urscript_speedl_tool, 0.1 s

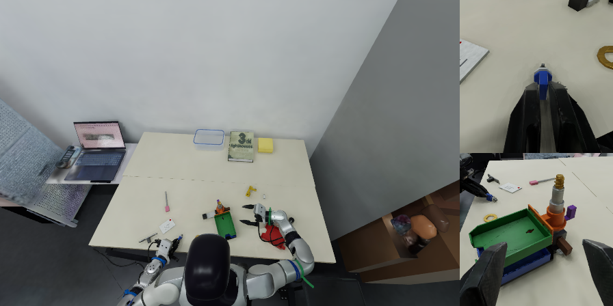R 44 894 330, -95 26 20, 20 -1 98, 60. L -278 999 237, 36 47 81, 91 0 -41, 6. Camera 1021, -2 79 62, 100 2 0

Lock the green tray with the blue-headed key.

speedl(in_tool([-0.008, -0.007, -0.027, 0.00, 0.00, 0.00]), a=5) # right
rq_move(67) # right
speedl(in_tool([0.103, 0.065, -0.009, -0.24, 0.04, 0.13]), a=5) # left
rq_move(255) # left
